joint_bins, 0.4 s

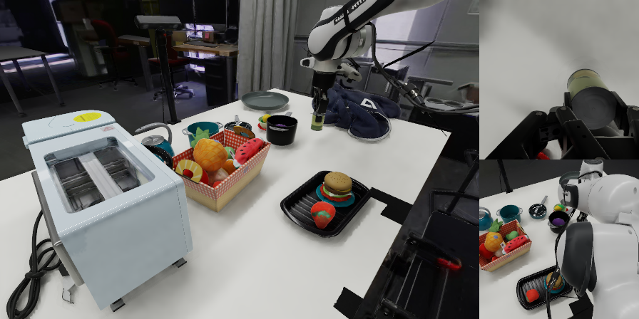R joints -38 42 9 -84 -8 126 -64, 615 -372 96, -1 -2 -100, -60 80 -1, 43. Camera 246 444 444, 58 -62 -53, -73 -68 0

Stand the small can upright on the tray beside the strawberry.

140 84 119 75 139 139 205 11
